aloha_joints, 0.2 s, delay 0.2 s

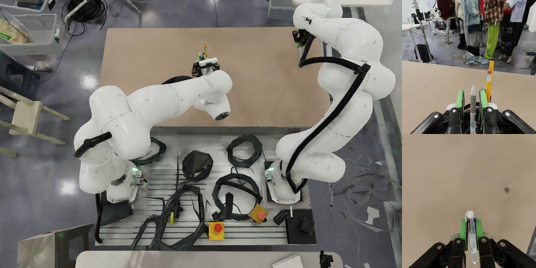R joints -28 25 22 -98 -11 119 -2, 642 -514 67, -5 -1 -100, 2 -100 1, 9. L joints -89 20 32 -122 89 116 -140, 506 5 143, 95 26 -18, 26 -97 0, 21. Camera -205 -1 1150, 31 1 -95, 0 -100 -1
[-1.559, 0.350, 0.565, -2.137, 1.561, 2.027, -2.441, 0.26, -0.484, 0.440, 0.379, -1.709, -0.198, 2.080, -0.034, 0.12]

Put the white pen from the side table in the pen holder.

[-1.568, 0.069, 0.572, -2.312, 1.592, 2.101, -2.314, 0.27, -0.495, 0.093, 0.475, -2.069, -0.051, 2.394, 0.017, 0.00]
